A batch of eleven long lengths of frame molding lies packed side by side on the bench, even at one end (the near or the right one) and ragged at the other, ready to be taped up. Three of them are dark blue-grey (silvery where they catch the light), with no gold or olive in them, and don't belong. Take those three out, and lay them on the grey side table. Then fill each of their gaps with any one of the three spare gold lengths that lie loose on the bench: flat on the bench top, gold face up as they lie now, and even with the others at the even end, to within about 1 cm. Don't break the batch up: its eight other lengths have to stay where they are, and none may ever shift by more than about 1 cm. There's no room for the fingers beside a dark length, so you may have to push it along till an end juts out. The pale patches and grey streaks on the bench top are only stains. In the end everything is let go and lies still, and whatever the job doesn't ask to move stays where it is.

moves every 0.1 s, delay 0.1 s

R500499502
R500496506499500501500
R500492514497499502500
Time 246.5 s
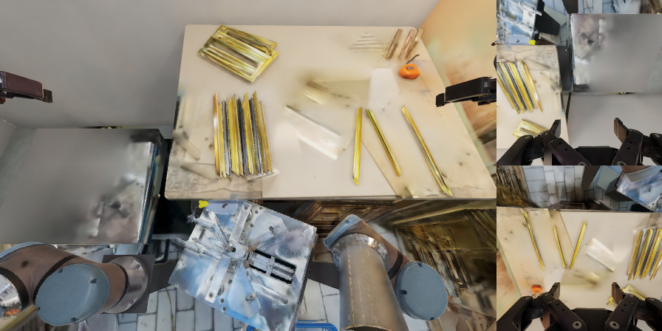C566 R611590324498589545400499497088 L389588323500589546400501499088

R500487525496499503500
R498483537494499505500
R496481551492498506500
R492482564490498506500
R486485578488498507500
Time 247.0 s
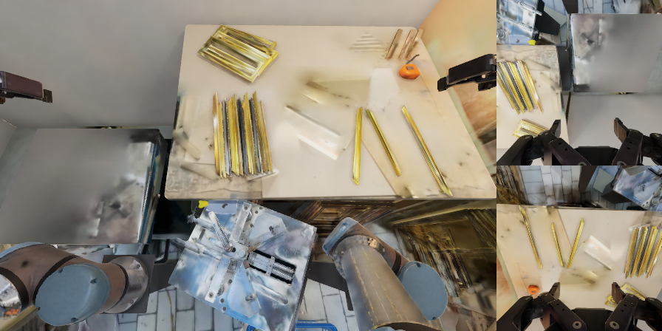C566 R610585334493591540400494496088 L389588323500589546400501499088

R478492592486498506500
R468501604485498505500
R455513614483497504500
R440526621483497503500
R448525594486498502500
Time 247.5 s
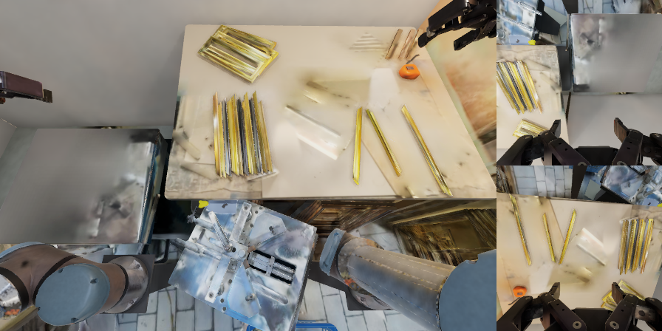C566 R603584364486596525401487495088 L389588323500589546400501499088

R435537595486498500500
R421549594486498499500
R434542573489498498500
R417555576488498497500
R402568575488497496500
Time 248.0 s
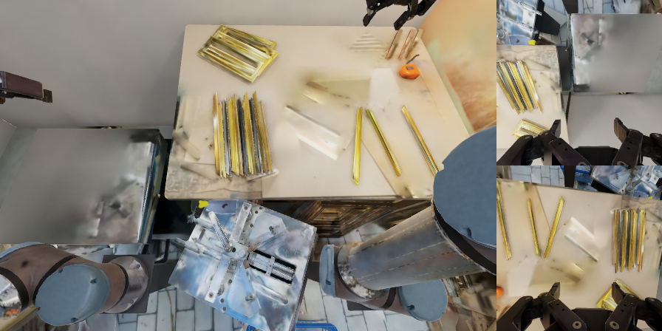C566 R583595391486598511401487495088 L389588323500589546400501499088

R419557558490498497500
R404569557490498496500
R393579551490498494500
R413565538492498495500
R402575533492498494500
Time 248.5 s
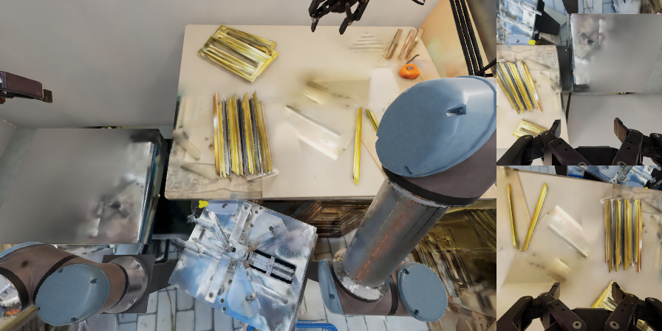C566 R555615410490600500401490494088 L389588323500589546400501499088

R398580525492498494500
R418565517494498495500
R414569512494498494500
R417569506495498494500
R419568502495498494500
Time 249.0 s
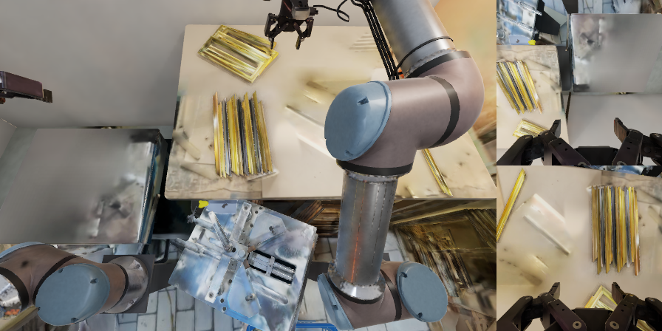C566 R528636416496600493400495492088 L389588323500589546400501499088

R428562499496498495500
R445549497497499496500
R463533497498499497500
R479520498
R489511499
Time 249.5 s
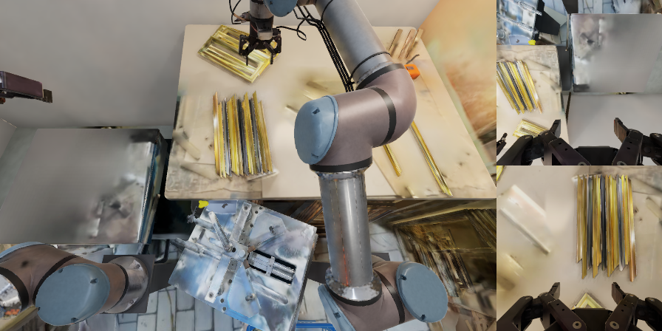C566 R511651416500599490400499491088 L389588323500589546400501499088

R495506499
R497504499
R499502500
hold
hold
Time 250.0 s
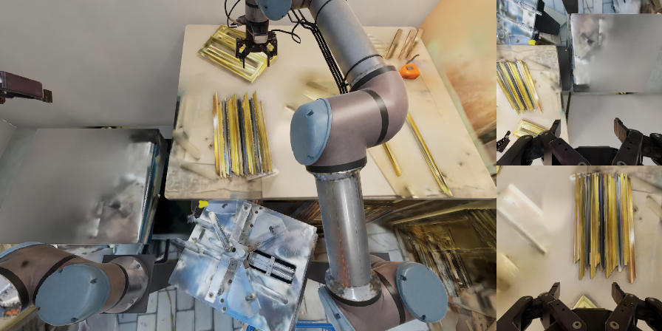C566 R509652416501599489400500491088 L389588323500589546400501499088

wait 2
R501503501
R502511505503500499500
R504524510506500497500
R506538515510500495500
R508548517513500493500
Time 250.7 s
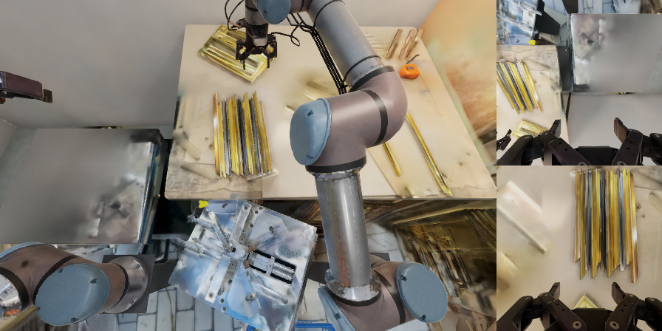C566 R510657418503600492400502491088 L389588323500589546400501499088

R510555517516500492500
R513561514518500491500
R515561509519500490500
R516558504519501491500
R516550499517501491500
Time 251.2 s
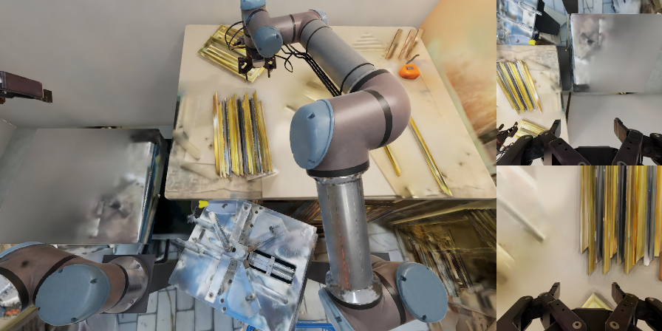C566 R514675422512599509401513492088 L389588323500589546400501499088

R515541496515501493500
R512528495511501495500
R508517496508501497500
R504508497505500498500
R502502498503500499500
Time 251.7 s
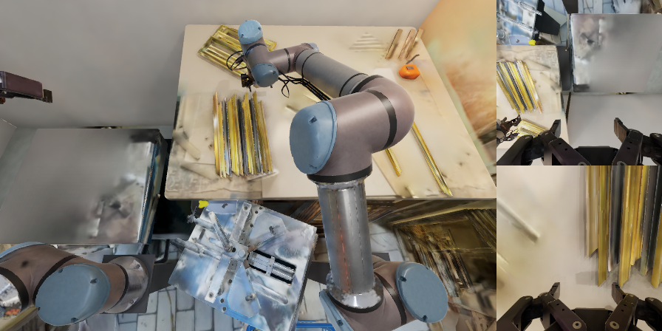C566 R517686421518596521402520495088 L389588323500589546400501499088

hold
R500498500
R500497500
R500497500
R500497500
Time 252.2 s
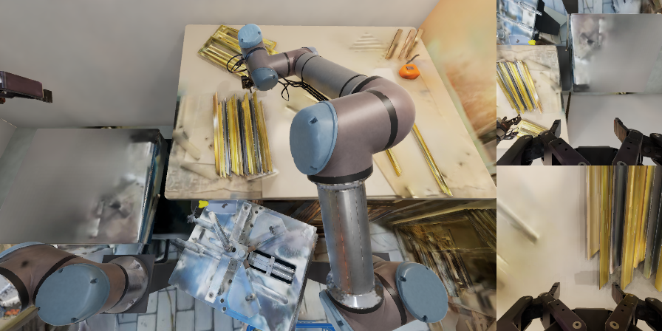C566 R518686421519596522402520495088 L389588323500589546400501499088

hold
hold
hold
hold
hold
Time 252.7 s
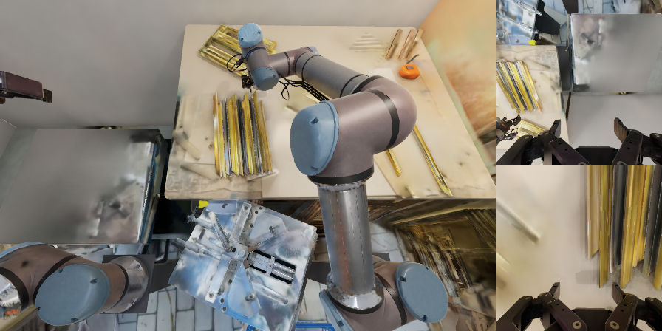C566 R518686421519596522402520495088 L389588323500589546400501499088

hold
R500504499
R500507498
R500512498
R500517498
R500516492
R501514486
R501510481
R501506478
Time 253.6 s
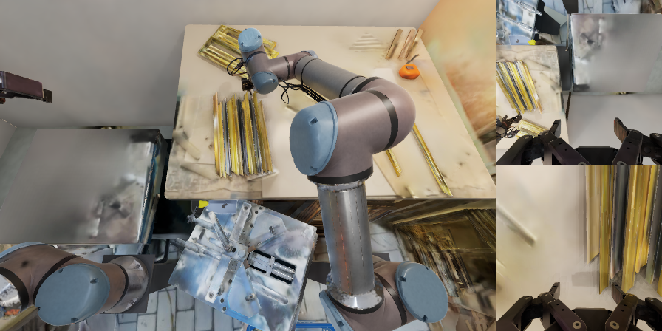C566 R518690419519596522402520495088 L389588323500589546400501499088

R500500477
R501500477
R501500477
R501500478
R501500479
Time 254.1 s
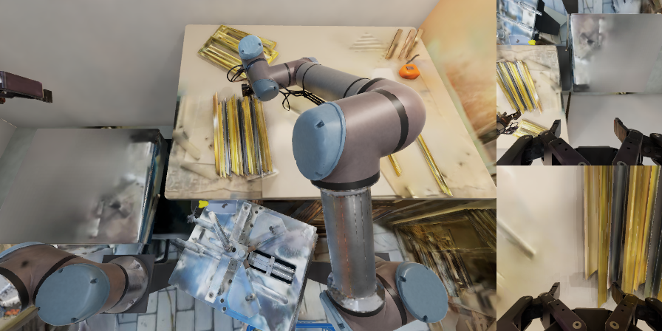C566 R518690412519596522402520495088 L389588323500589546400501499088

R501500480
R501500482
R501500483
R500500485
R500500486
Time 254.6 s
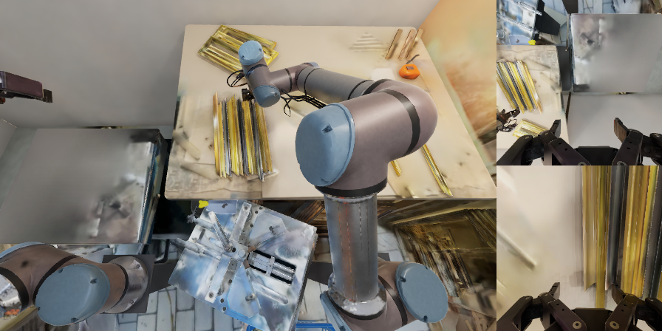C566 R518690406519596522402520495088 L389588323500589546400501499088

R500500488
R500500490
R500490493
R500480496
R501480498
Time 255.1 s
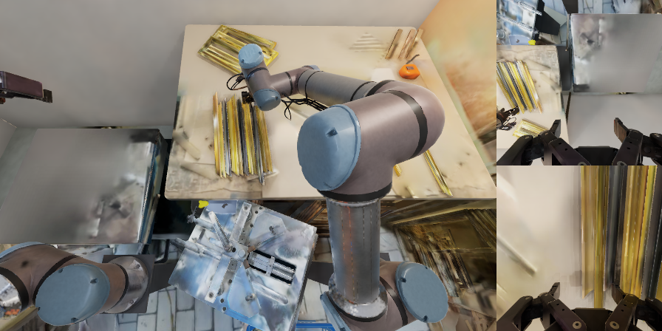C566 R518689403519596522402520495088 L389588323500589546400501499088

R501484498
R500490500
R500494500
R500497501
R500498501
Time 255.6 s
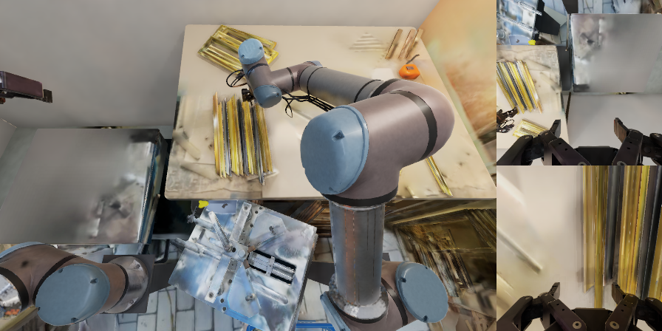C566 R518685403519596522402520495088 L389588323500589546400501499088

hold
hold
R496500506
R485501519
R472502536
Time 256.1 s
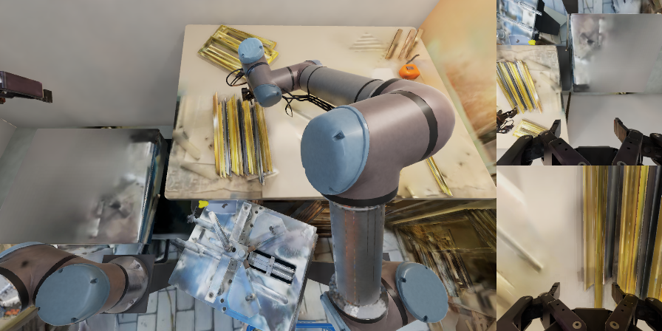C566 R518684404519596523402520495088 L389588323500589546400501499088

R461506547
R456507551
R461507543
R472507530
R483506517
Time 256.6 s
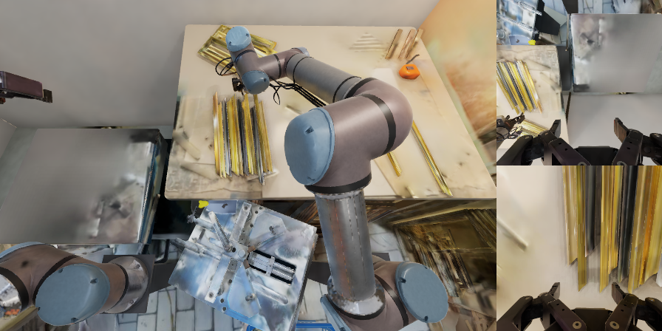C566 R506684418518596523402520495088 L389588323500589546400501499088

R491506509
R496506503
R498505501
R499505500
R500505499
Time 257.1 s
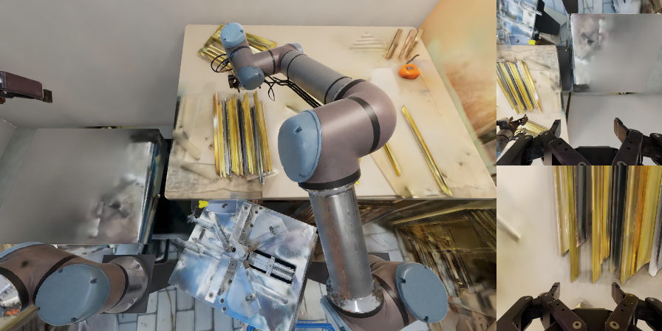C566 R504685420519596523402520495088 L389588323500589546400501499088

R500504499
R501502499
hold
hold
hold
hold
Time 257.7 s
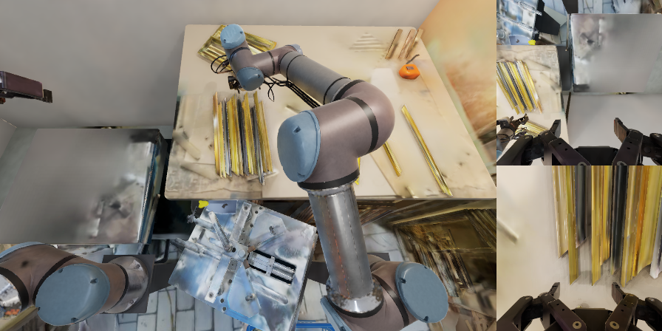C566 R504686420519596522402520495088 L389588323500589546400501499088

hold
R500498501
R500498501
R500498501
R500501501
R500505501
R500510501
R500515501
R500515494
R501514487
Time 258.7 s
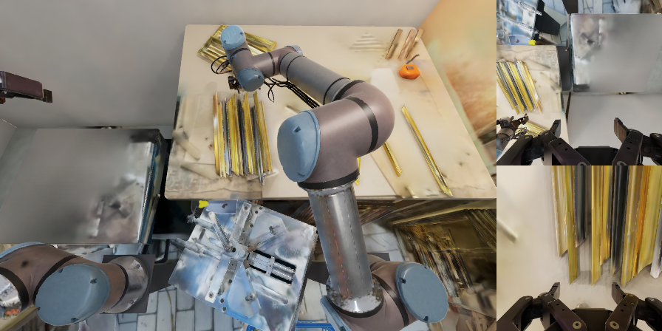C566 R504687420518596523402520495088 L389588323500589546400501499088

R501511481
R501507477
R499501476
R500501475
R500501480
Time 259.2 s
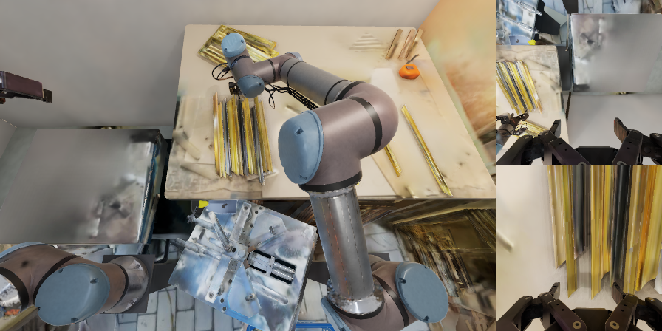C566 R505690414519596522402520495088 L389588323500589546400501499088

R500500480
R500500481
R500500480
R500501481
R500501481
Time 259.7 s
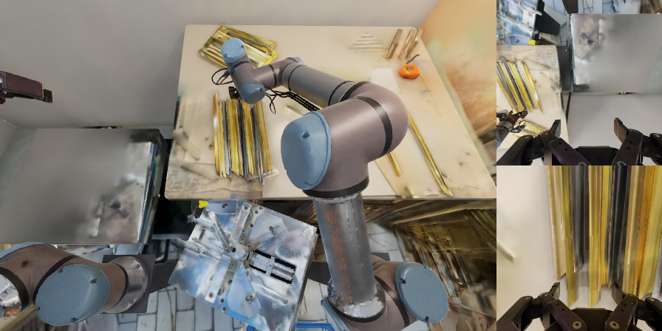C566 R505690409519596522402520495088 L389588323500589546400501499088

R499501483
R499501484
R499500485
R500500487
R500500488
